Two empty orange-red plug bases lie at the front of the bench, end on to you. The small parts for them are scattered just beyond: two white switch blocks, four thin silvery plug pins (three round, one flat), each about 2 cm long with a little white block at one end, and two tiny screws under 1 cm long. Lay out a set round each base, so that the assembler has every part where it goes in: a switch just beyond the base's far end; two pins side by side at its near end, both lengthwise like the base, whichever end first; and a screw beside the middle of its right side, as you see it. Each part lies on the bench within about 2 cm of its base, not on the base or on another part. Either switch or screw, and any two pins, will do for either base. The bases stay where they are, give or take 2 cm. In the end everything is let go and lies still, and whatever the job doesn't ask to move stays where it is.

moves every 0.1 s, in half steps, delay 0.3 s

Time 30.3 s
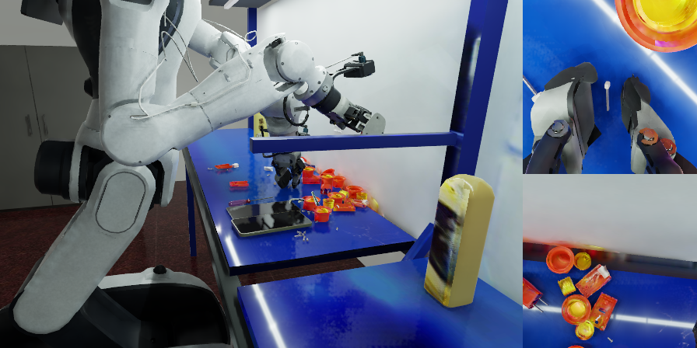C517 R559532445576559529538497407121e444526399 L520579486516595527586500450016e474488533

L497500499498500501494
hold
hold
hold
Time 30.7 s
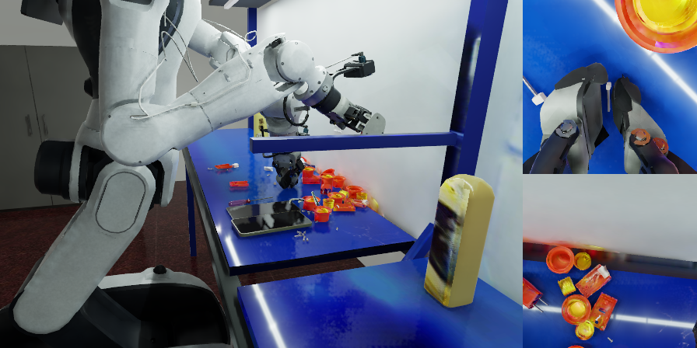C517 R559532445576559529538497407121e444526399 L520579487516595527586500450003e474488533

hold
L500478500500500500504
L500456500
L504464500
L504486500e511480502
Le508486497
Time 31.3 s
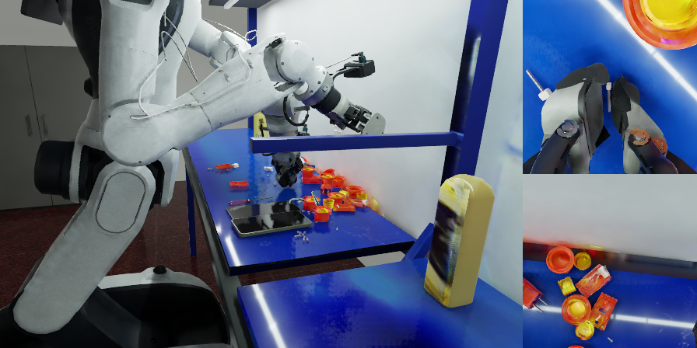C517 R559532445576559529538497407121e444526399 L519578487515595527586501450002e475488534

L504498502
hold
hold
hold
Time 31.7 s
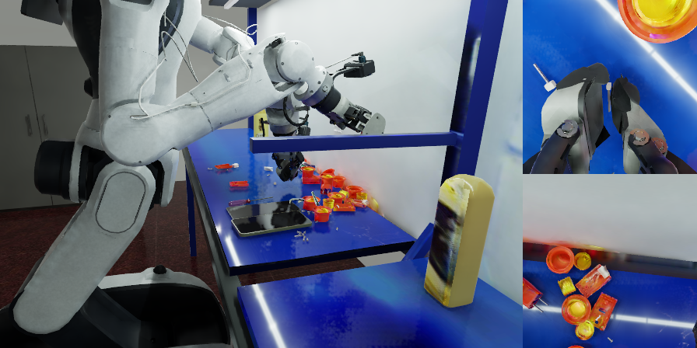C517 R559532445576559529538497407121e444526399 L519574487515595527586501450002e476484536

L475496516498506497500
L449494535496514493500
L417496560495522492500
L395496570492526488500e488464619
L384500574491526489500e482456616
L386498578492528491500
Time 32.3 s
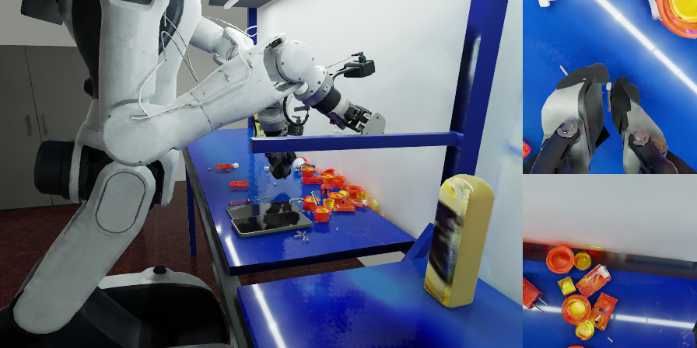C517 R559532445576559529538497407121e444526399 L513573491521595524583496444002e475483546

L383500577492528491500
L379502575490528492500
L378502576488526493500
L379502578490524495500
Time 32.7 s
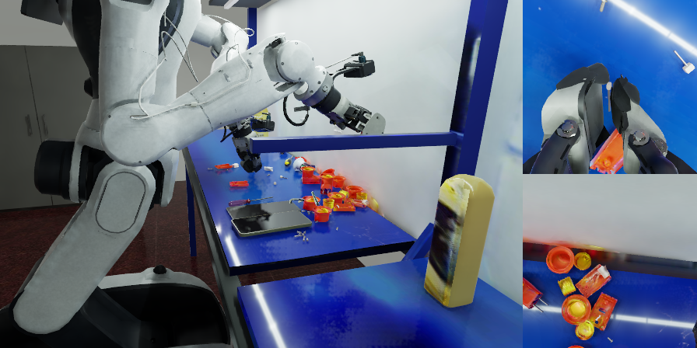C517 R559532445576559529538497407121e444526399 L495572504532594514572486432002e471478566

L394506568492520498500
L411510557494516499500e433478559
L443510541496510498500e451488538
L456512528498506501500
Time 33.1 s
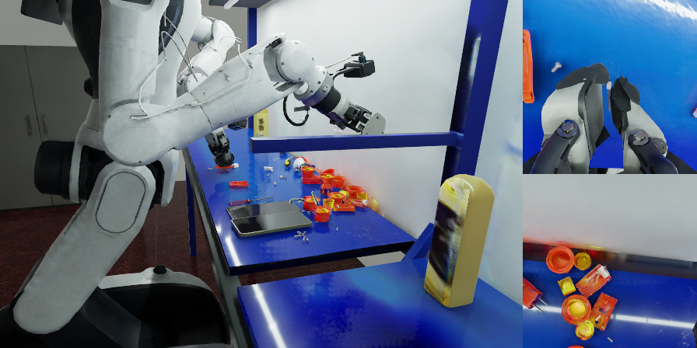C517 R559532445576559529538497407121e444526399 L474572517541591499556474421002e458474586

L480516513
L493524507
L500524504
L499518503
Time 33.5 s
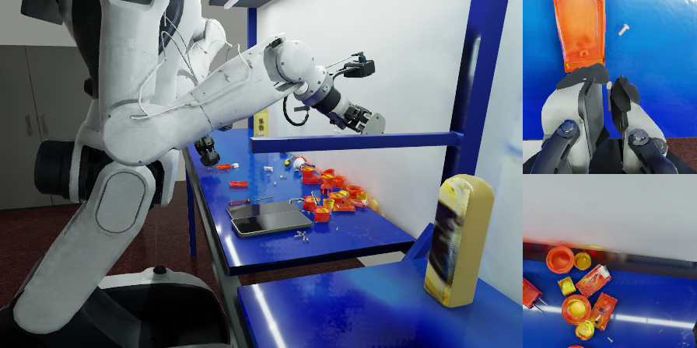C517 R559532445576559529538497407121e444526399 L461574525542590492548470417002e449470594

L500508500
L500504500
hold
hold
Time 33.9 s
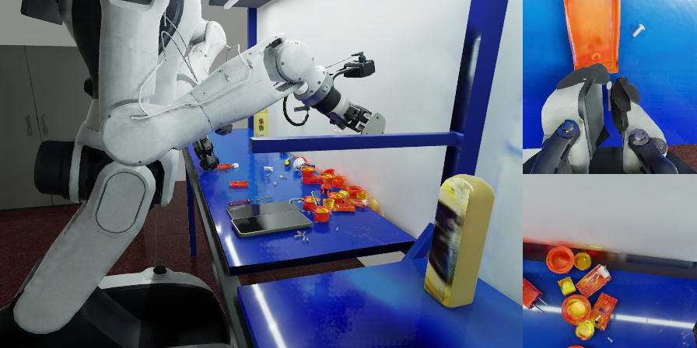C517 R559532445576559529538497407121e444526399 L460578526542590492547471417002e449472593

R478506521498500504460 L500500500500498500514
R456510542496498509460 L500500500500498500507
R427518575495496515460 L500482500
R414522588493496519460 L500464500
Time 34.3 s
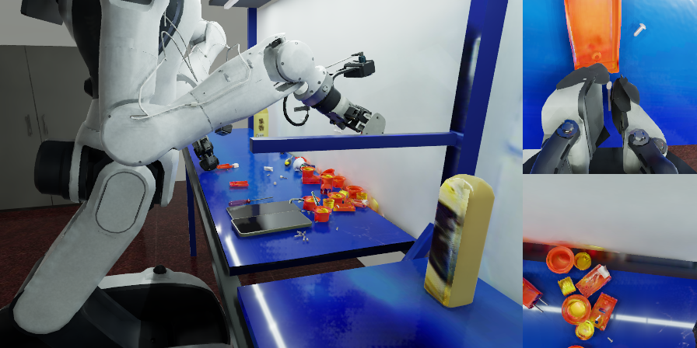C517 R559532445576559529538497407121e444526399 L460578526542590492547471417002e449472593

R406528603494494520460 L497466533
R411528602494494520460 L492478565503496501500
R414532603493494523468 L487484606504490502500
R416536603493494523481 L484480624504488502500e375412556
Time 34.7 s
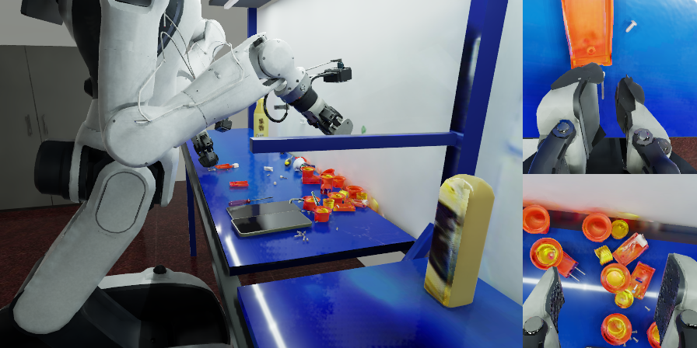C517 R547536456569567526538496408065e442527403 L460575526542591492548471417008e448471594

R420542601492494524493 L483478641507486503500e343410548
R422548600492494524500 L482478639507486503500
R449532566496498517500e452488585 L497484585504490500500e413450506
R475516528501500509500e478492533 L507492536503494498500
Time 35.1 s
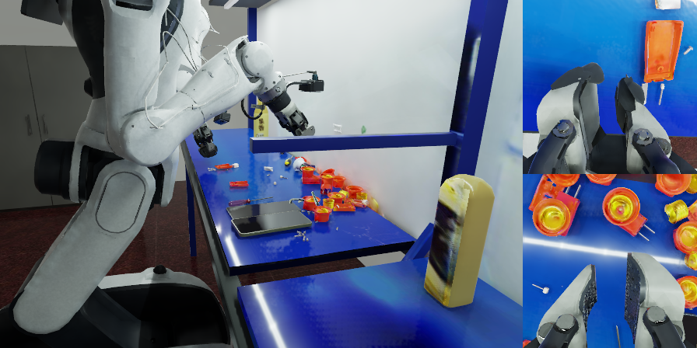C517 R528544477556580522541497409018e440528415 L456570546540591495552472419008e431455604

R498504501 L504498507
hold
hold
hold
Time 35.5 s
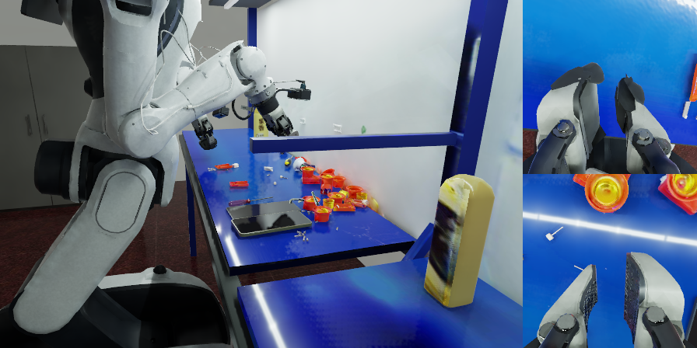C517 R520549488548585521543498410018e434527429 L455568560540592499556474421008e414446606

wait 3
R498500504499484498516 L495494534
R496500509501470497516 L493488566503496501500
R499498513504456495511e505504478 L495488570504494500500
R497498518504446495500e513504475 L499490550
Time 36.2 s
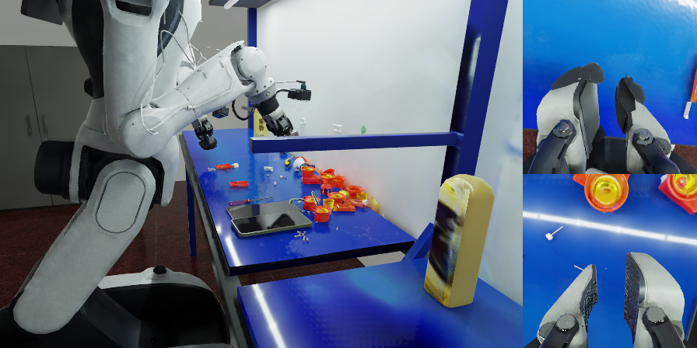C517 R520549487548585521543498410018e434527429 L455568560540592499556475421008e414446606

R492502521503444498500 L499496524
R496502524502444496500 L499498510
R498506527501442497500
R497510528499442498500
